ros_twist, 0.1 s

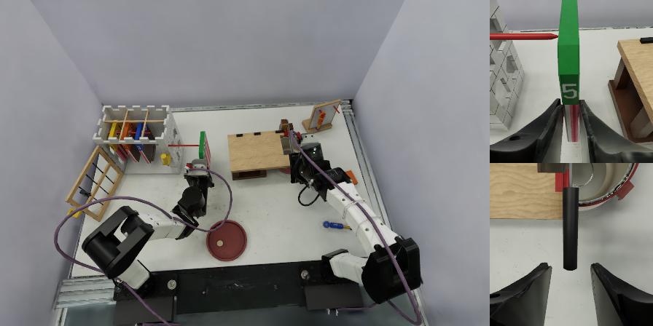R 319 -236 155, 66 5 -75, 5 -100 -2, 39. L 373 102 162, 100 -6 0, -6 -100 1, 14. Camera -99 -21 995, 49 -3 -87, -7 -100 -1

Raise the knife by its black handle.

right_twist: {linear: {x: -0.003, y: -0.004, z: -0.030}, angular: {x: -0.01, y: 0.09, z: 0.01}}
right_gripper: {position: 0.038}
left_twist: {linear: {x: 0.000, y: 0.005, z: -0.003}, angular: {x: 0.00, y: 0.00, z: 0.00}}
left_gripper: {position: 0.000}
